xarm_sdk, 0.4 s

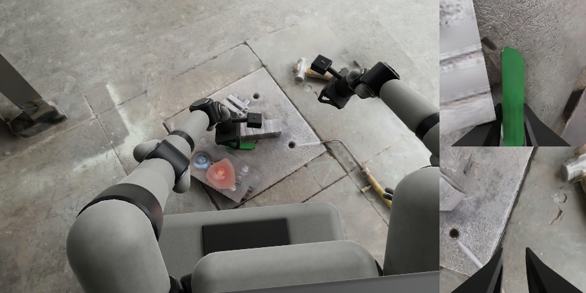R 504 -284 136, 26 28 -92, 73 -68 0, 21. L 429 -23 17, -27 -35 -90, -96 13 24, 20. Camera 28 69 985, 38 -4 -92, -10 -100 0
right.set_servo_cartesian([504.0, -284.3, 135.8, 179.9, -22.7, 47.0])
right.set_gripper_position(198)
left.set_servo_cartesian([428.5, -22.8, 16.9, 165.1, -22.0, -92.2])
left.set_gripper_position(190)

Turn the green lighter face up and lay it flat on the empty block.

right.set_servo_cartesian([503.9, -284.5, 135.8, 179.8, -22.7, 47.0])
right.set_gripper_position(209)
left.set_servo_cartesian([426.8, -13.2, 33.2, 164.9, -22.0, -91.8])
left.set_gripper_position(68)
